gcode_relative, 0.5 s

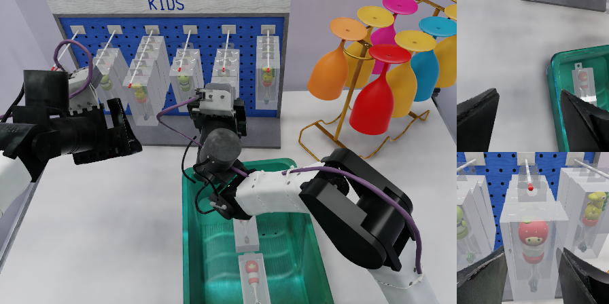R 454 39 239, 96 -12 24, -12 -99 0, 48. L 334 235 232, 72 -26 -64, -5 -95 32, 69. Camera -122 -4 751, 65 5 -76, 2 -100 -4

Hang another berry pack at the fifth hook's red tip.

T1 G91 G1 X6.2 Y0.6 Z1.7 A0.2 B-0.2 C0.1 S35.0
T2 G91 G1 X0.0 Y0.0 Z0.0 A0.0 B0.0 C0.0 S68.9
